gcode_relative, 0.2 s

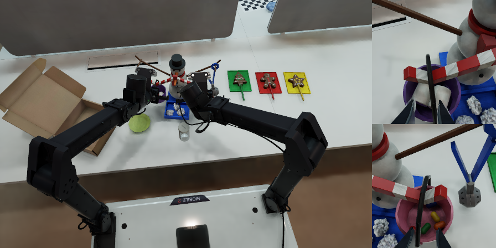R 404 -85 157, 81 -7 -58, -8 -100 1, 22. L 447 94 159, 77 -26 -58, -32 -95 0, 22. Camera -101 5 824, 49 -3 -87, -11 -99 -2

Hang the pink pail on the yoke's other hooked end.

T1 G91 G1 X-22.9 Y1.7 Z15.9 A0.6 B-0.1 C0.2 S29.5
T2 G91 G1 X-22.6 Y7.6 Z15.4 A0.1 B-0.2 C0.0 S29.1
